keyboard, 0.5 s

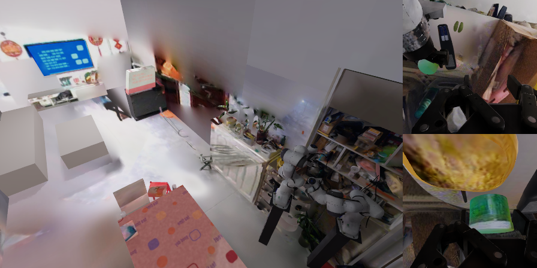R 1316 1783 1385, 57 69 45, -61 0 79, 75. L 1154 1586 1458, 10 99 10, -71 0 70, 64. Camera 1805, 0 61 79, 100 0 0

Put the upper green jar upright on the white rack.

R> a3 r46 s12 k1
